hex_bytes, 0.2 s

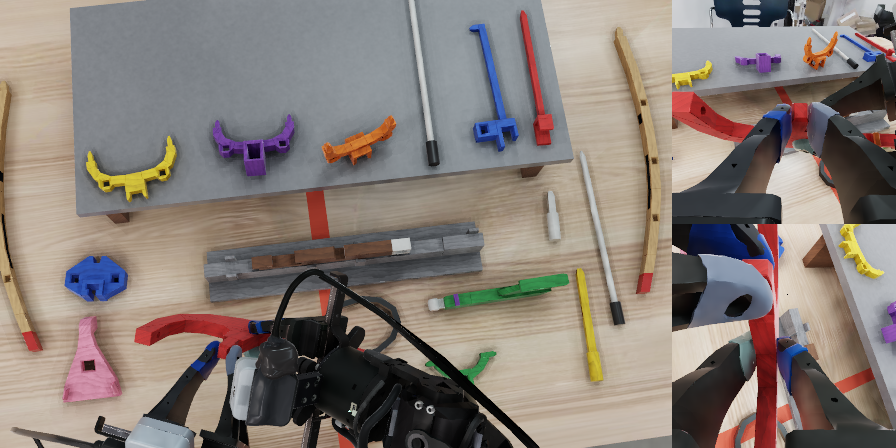R -73 698 86, -73 55 41, 18 -42 89, 12. L -92 654 68, 26 9 96, 96 -12 -25, 10. Camera 824, 0 97 26, 100 0 0

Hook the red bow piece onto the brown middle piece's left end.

81280380380180A807FFF7E68027F7800800800FFF
